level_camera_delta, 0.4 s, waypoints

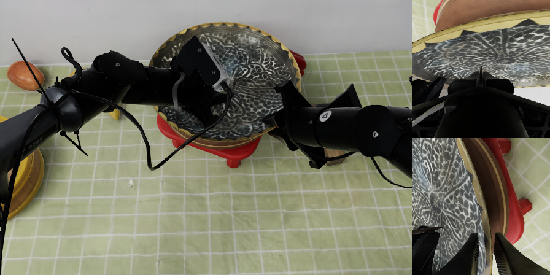R 110 528 346, -45 72 52, 45 69 -56, 14. L 29 518 404, 75 57 34, -42 2 91, 5. Camera 709, -1 86 52, 100 1 0

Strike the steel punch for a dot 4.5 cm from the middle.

R533481479506494489530 L500500500500500500495
